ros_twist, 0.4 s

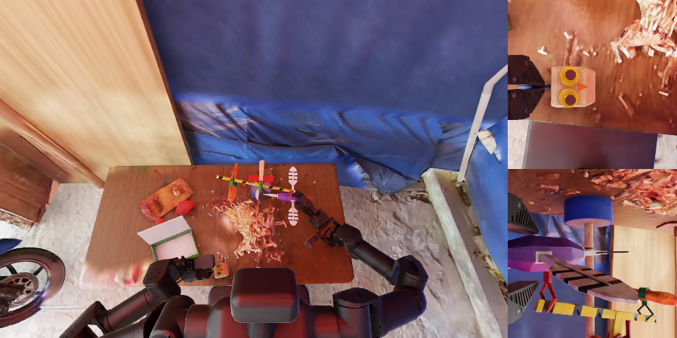R 493 -174 118, 76 65 1, 0 -2 100, 61. L 172 222 49, 4 -26 -97, -99 -16 0, 5. Camera 64 8 1268, 45 1 -90, -1 -100 -1

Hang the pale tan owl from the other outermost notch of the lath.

right_twist: {linear: {x: -0.078, y: -0.065, z: -0.002}, angular: {x: 0.00, y: 0.00, z: 0.00}}
right_gripper: {position: 0.062}
left_twist: {linear: {x: 0.036, y: -0.003, z: 0.095}, angular: {x: 0.10, y: -0.06, z: -0.10}}
left_gripper: {position: 0.000}
